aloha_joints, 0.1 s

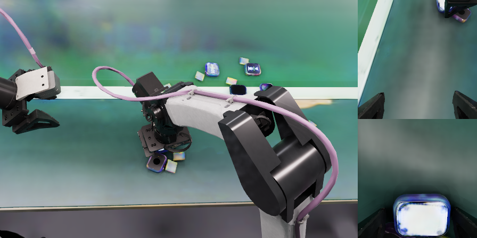R joints 35 116 72 -39 1 15, 319 -14 14, 12 5 -99, 33 -94 -1, 65. L joints 17 104 81 -69 37 94, 342 231 150, 15 -59 -79, -97 -24 -1, 67. Camera -7 2 715, 50 -7 -86, -4 -100 6
[0.301, 1.821, 1.415, -1.202, 0.654, 1.647, 0.75, 0.606, 2.027, 1.265, -0.681, 0.017, 0.264, 0.72]

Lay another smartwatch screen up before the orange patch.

[0.301, 1.821, 1.415, -1.202, 0.654, 1.647, 0.76, 0.605, 2.027, 1.265, -0.680, 0.015, 0.260, 0.74]
